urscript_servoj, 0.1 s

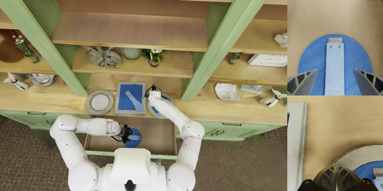R joints -25 -62 13 -75 117 33 -58, 612 -109 228, 51 -1 -86, -2 -100 0, 0. L joints 3 -50 50 -104 -55 16 -11, 294 70 91, 0 -42 -91, -100 -1 0, 54. Camera 41 -38 1353, 46 1 -89, 4 -100 1
servoj([-0.4440, -1.0821, 0.2260, -1.3077, 2.0428, 0.5752, -1.0201]) # right
rq_move(255) # right
servoj([0.0485, -0.8675, 0.8770, -1.8228, -0.9551, 0.2710, -0.1880]) # left
rq_move(96) # left

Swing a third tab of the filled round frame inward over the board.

servoj([-0.4613, -1.0528, 0.2274, -1.3698, 2.0597, 0.5576, -1.0513]) # right
rq_move(94) # left
